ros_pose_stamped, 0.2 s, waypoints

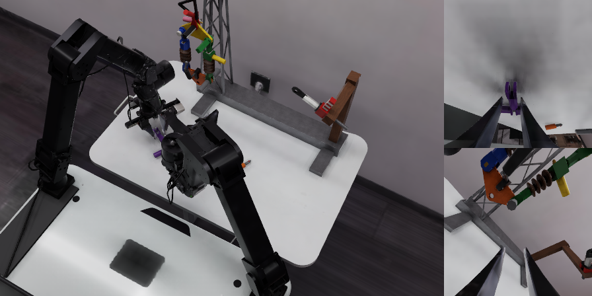R 336 29 168, 100 -5 0, -3 -56 83, 31. L 302 192 24, -12 -23 -97, 88 -48 0, 30. Camera -399 -397 1233, 51 27 -82, 48 -88 0
right_pose: {position: {x: 0.3356, y: 0.0291, z: 0.1680}, orientation: {x: 0.634, y: 0.313, z: 0.616, w: 0.347}}
right_gripper: {position: 0.0314}
left_pose: {position: {x: 0.3017, y: 0.1917, z: 0.0242}, orientation: {x: 0.854, y: 0.504, z: -0.112, w: 0.067}}
left_gripper: {position: 0.0300}

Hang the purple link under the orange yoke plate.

right_pose: {position: {x: 0.3361, y: 0.0293, z: 0.1700}, orientation: {x: 0.663, y: 0.243, z: 0.653, w: 0.273}}
right_gripper: {position: 0.0324}
left_pose: {position: {x: 0.3018, y: 0.1898, z: 0.0171}, orientation: {x: 0.853, y: 0.506, z: -0.111, w: 0.069}}
left_gripper: {position: 0.0314}
